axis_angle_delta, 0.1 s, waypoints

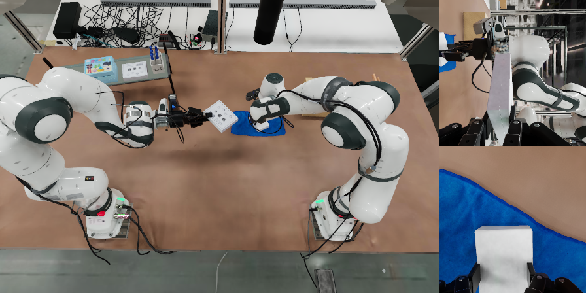R 450 -213 34, 0 0 -100, 46 -89 0, 59. L 331 55 265, 9 -100 0, 0 0 100, 25. Camera -204 25 1159, 40 -2 -91, 1 -100 2

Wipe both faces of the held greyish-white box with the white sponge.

right position: -0.3 0.2 4.9; gripper: 2.0
left position: 0.0 0.0 0.0; rotation: 0.17 0.90 0.41 0.4; gripper: 0.0
